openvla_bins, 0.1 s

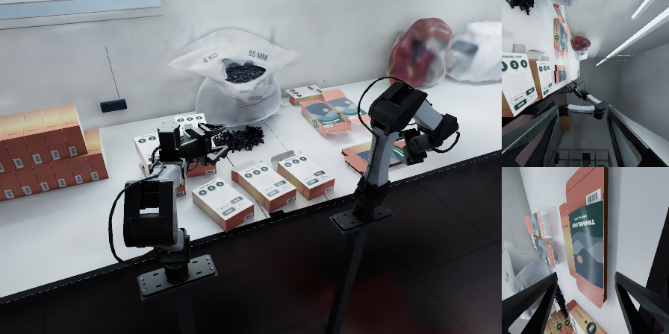R 564 -63 1328, -16 15 97, 23 97 -11, 80. L -85 -87 1058, 77 -36 53, 0 -83 -56, 69. Camera 819, 0 -81 -58

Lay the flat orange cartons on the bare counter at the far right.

128 128 128 128 128 127 208 128 128 128 128 128 128 177
